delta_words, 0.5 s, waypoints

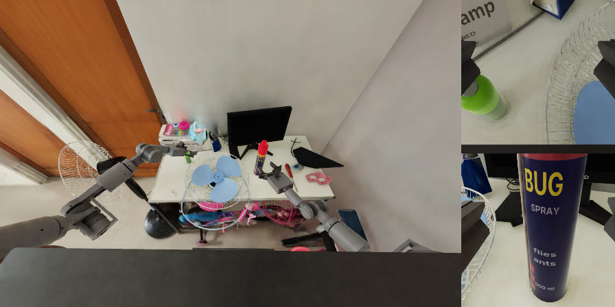R 195 769 552, -36 25 90, 93 -1 38, 74. L -266 768 674, 39 71 59, 84 -2 -54, 73. Base. Camera 929, -1 76 64, 100 1 0

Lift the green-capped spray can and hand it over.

R tipaway 0 L left 76 down 30 near 7 tipnear 3 ccw 5 tipleft 4 open 1 B500500501
